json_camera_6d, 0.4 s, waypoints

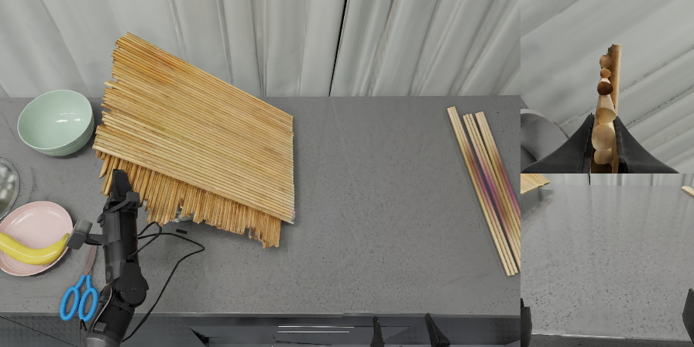R 289 302 906, -4 -72 69, 100 -5 0, 100. L -267 12 840, -18 -89 42, 56 -45 -70, 9. Camera 1011, -3 -49 -87
{"right": {"position": [0.289, 0.302, 0.906], "rotation": [-0.034, -0.688, -0.725, 0.999, -0.052, 0.003], "gripper": 0.100}, "left": {"position": [-0.267, 0.012, 0.840], "rotation": [-0.809, -0.111, -0.576, 0.559, -0.446, -0.699], "gripper": 0.009}}

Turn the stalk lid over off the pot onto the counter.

{"right": {"position": [0.268, 0.211, 0.840], "rotation": [-0.023, -0.498, -0.867, 0.992, -0.117, 0.041], "gripper": 0.100}, "left": {"position": [-0.204, -0.011, 0.768], "rotation": [-0.563, -0.191, -0.804, 0.808, -0.330, -0.488], "gripper": 0.000}}
